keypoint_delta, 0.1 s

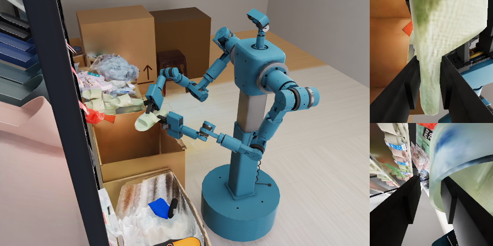R -202 989 1543, -24 40 -88, 26 90 34, 24. L -146 1040 1566, -80 -3 60, 2 -100 -2, 18. Base. Camera 1992, 0 56 83, 100 0 0

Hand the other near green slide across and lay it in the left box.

R503491510500496498501505501 L500500500500518501501481500
